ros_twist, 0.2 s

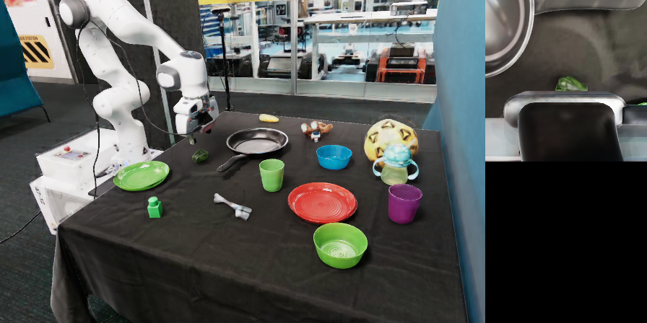R 379 -36 108, -4 1 -100, -6 -100 -1, 81. Camera 1008 -912 554, -42 78 -47, 90 44 -7

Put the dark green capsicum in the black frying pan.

twist: {linear: {x: -0.009, y: -0.003, z: -0.037}, angular: {x: 0.00, y: -0.01, z: -0.01}}
gripper: {position: 0.081}
